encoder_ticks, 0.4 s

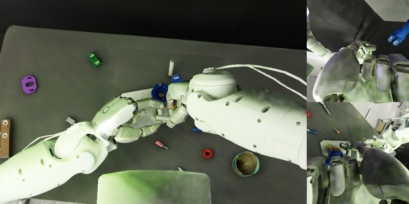R joints 153 -19 -57 114 -3 12 -21, 360 -42 281, -41 21 -89, -87 18 45, 11, tips -46 -82 194, -45 -99 194, -29 -73 101, -9 -77 96, 10 -85 87. L joints 60 -60 7 120 -77 -26 3, 363 -17 279, 1 -93 -38, 96 -9 26, 12, tips -41 86 192, -42 106 191, -23 80 98, -2 81 92, 15 86 84. Camera 175 2 1053, 28 0 -96, 0 -100 0
3787,1831,1397,3342,2010,2187,1806,11,-46,-82,194,-45,-99,194,-29,-73,101,-9,-77,96,10,-85,87,2734,1370,2133,3413,1173,1757,2077,12,-41,86,192,-42,106,191,-23,80,98,-2,81,92,15,86,84

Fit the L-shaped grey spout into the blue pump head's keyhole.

3787,1832,1398,3341,2011,2186,1806,27,-50,-74,198,-47,-105,196,-29,-73,101,-9,-77,96,10,-85,87,2733,1370,2135,3413,1173,1757,2076,0,-41,86,192,-42,106,191,-23,80,98,-2,81,92,15,86,84
